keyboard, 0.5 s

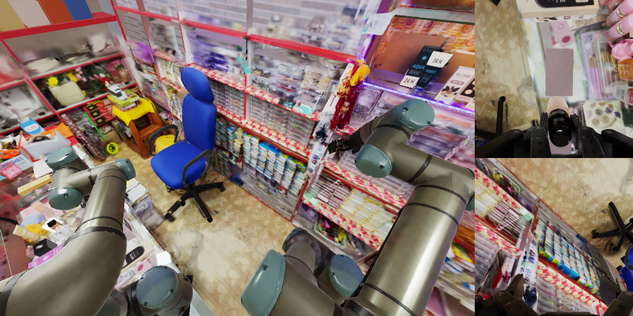R 406 512 521, -1 87 49, -100 1 -4, 87. L -549 745 409, 1 100 0, -80 0 -60, 28. Camera 925, 1 73 69, 100 -1 0

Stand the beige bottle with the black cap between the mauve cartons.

L> f29 x28
